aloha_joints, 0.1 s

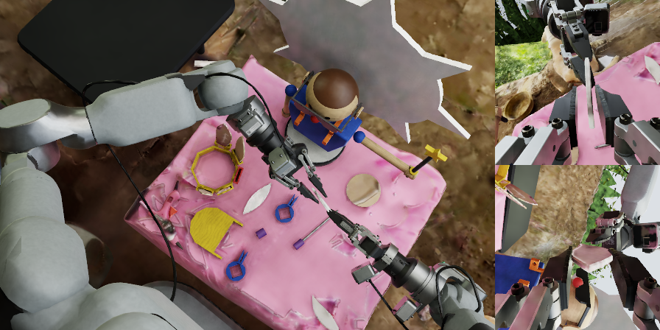R joints 14 50 -109 75 -51 7 71, 402 -21 238, 1 100 3, -32 -2 95, 35. L joints 29 -43 18 -91 -21 -14 63, 412 18 247, -4 -89 -46, -91 22 -34, 16. Camera 158 -1 1275, 20 16 -97, 64 -77 0
[0.511, -0.748, 0.316, -1.586, -0.367, -0.247, 1.094, 0.15, 0.248, 0.866, -1.894, 1.308, -0.896, 0.117, 1.242, 0.34]

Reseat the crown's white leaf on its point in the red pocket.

[0.511, -0.749, 0.317, -1.584, -0.368, -0.248, 1.095, 0.00, 0.249, 0.866, -1.894, 1.310, -0.896, 0.117, 1.240, 0.00]
